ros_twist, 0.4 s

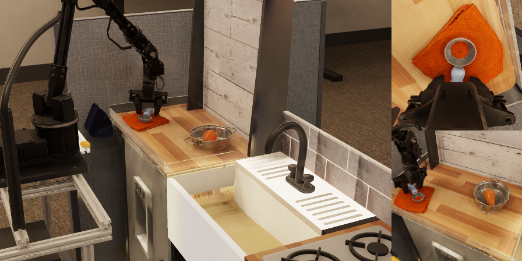R 272 169 25, 2 20 -98, -90 42 7, 34. Camera -220 -1189 543, 39 84 -37, 91 -42 1

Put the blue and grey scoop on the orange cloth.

twist: {linear: {x: -0.019, y: -0.018, z: 0.148}, angular: {x: -0.01, y: 0.04, z: -0.01}}
gripper: {position: 0.044}
